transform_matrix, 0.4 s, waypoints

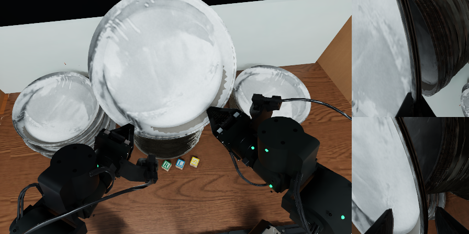R 268 -88 488, 84 40 -37, -16 -47 -87, 38. L 265 104 474, 85 -37 -38, -23 39 -89, 4. Camera 54 11 912, 46 -3 -89, -10 -99 -2
right matrix: 0.520 -0.158 0.839 0.268 -0.785 -0.475 0.397 -0.088 0.336 -0.866 -0.371 0.488; gripper: 0.038
left matrix: -0.481 -0.229 0.846 0.265 -0.843 0.386 -0.375 0.104 -0.241 -0.894 -0.379 0.474; gripper: 0.004

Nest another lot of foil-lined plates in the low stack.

right matrix: 0.532 -0.173 0.829 0.272 -0.776 -0.491 0.395 -0.084 0.339 -0.854 -0.396 0.479
left matrix: -0.482 -0.230 0.846 0.265 -0.843 0.387 -0.375 0.104 -0.241 -0.893 -0.380 0.474; gripper: 0.000
